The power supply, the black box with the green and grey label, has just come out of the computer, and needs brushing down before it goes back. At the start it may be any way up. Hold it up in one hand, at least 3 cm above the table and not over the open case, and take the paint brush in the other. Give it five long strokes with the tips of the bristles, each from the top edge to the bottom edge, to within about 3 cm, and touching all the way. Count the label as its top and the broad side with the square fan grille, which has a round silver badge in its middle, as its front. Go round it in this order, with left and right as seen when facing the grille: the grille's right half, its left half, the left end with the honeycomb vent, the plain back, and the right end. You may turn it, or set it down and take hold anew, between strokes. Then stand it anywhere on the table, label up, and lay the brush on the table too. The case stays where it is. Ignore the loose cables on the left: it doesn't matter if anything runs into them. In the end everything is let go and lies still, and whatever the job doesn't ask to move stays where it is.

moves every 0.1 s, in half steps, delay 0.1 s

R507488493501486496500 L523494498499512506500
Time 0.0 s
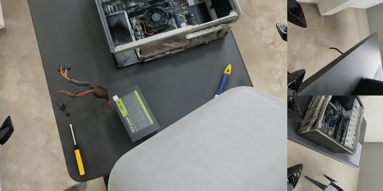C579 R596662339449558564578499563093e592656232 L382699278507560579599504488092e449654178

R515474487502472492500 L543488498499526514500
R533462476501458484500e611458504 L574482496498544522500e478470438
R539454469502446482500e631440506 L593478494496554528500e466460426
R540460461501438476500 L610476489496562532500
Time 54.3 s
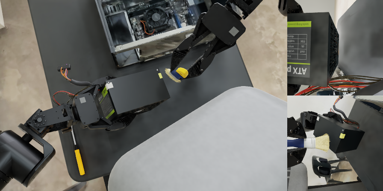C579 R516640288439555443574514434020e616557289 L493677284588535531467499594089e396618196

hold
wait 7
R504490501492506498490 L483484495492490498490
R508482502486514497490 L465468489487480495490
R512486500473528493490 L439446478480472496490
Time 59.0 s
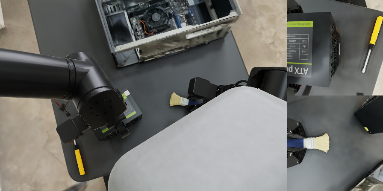C579 R536719285460591510525500597020e630630246 L476704272499600500449500586089e426574267

R497500504 Le491512496
R497498504 Le493510496
R497498504
R497498504
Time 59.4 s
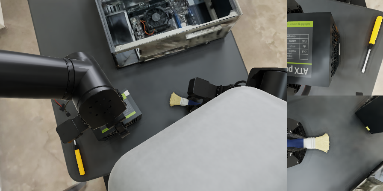C579 R536720284460591510526500597020e629631246 L476704272499600500449500586089e425575267

R497498504
hold
hold
L500504500
L500508500
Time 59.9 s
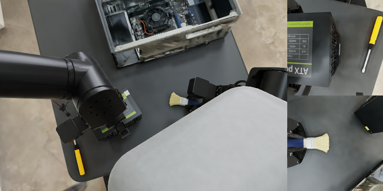C579 R536719285460591510525500597020e629631246 L476704272499600500449500586089e425575267

L500508500
L500508500
L500510500
L498508500
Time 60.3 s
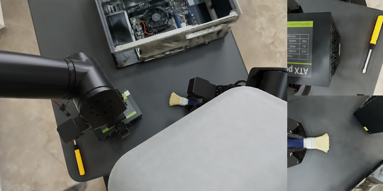C579 R536719285460591510525500597020e629631246 L476706272499600500449500586089e425577267

L498508498e493518496
L498510498e493520496
L500510498
L500500500
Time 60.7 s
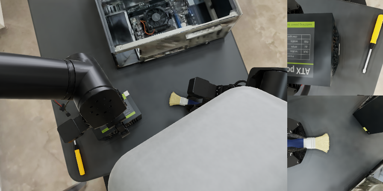C579 R536719285460591510525500597020e629631246 L476706272499600500450500586089e424578267

hold
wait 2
R500500500500500500526 L500500500500500500514
R500500500500500500526
R500500500500500500524
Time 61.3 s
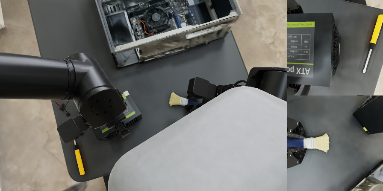C579 R536719285460591510525500597028e629631246 L476706272499600500449500586089e424579267

R500500500500500500511
hold
hold
hold
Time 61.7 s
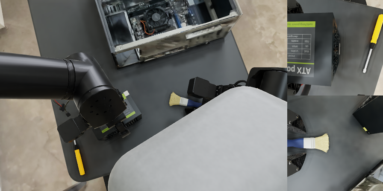C579 R536719285460591510525500597046e629631246 L476706272499600500449500586092e424578267

hold
R500494500 L500492498
R500486500 L500480498
R500472500 L500460502
R502464500 L499444504
R504456501 L501432504
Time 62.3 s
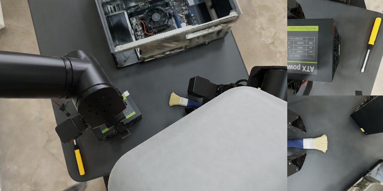C579 R535715285459591510525500597046e630630246 L476700272499600499449500586092e423573265

R504450503 L501426504
R502448502 L501424504
R502448502 L501424506
R500454502 L501430506
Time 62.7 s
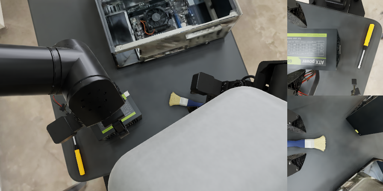C579 R536705285460591510525500597046e630630247 L476685271499600499449501586092e422564262

R498458502 L501436506
R498474502 L499464504
R497488504 L499488506
hold
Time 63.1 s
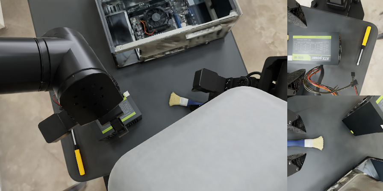C579 R536700285460591511526500597046e630630247 L476677272499600500449500586092e421557259

hold
hold
hold
hold
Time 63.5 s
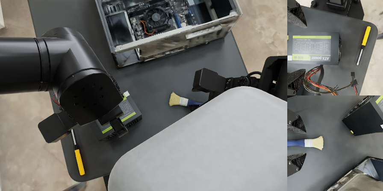C579 R536700285460591511525500597046e630630247 L476677272499600500450500586092e421557259

hold
hold
hold
hold
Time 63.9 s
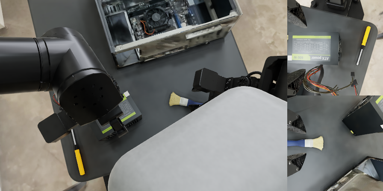C579 R536700285460591511525500597046e630630247 L476677272499600500450500586092e421557259

hold
hold
hold
hold
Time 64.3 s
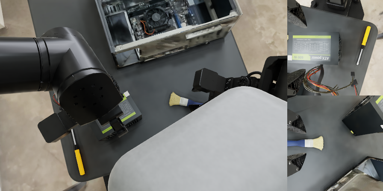C579 R536700285460591511525500597046e630630247 L476677272499600500450500586092e421557259

done
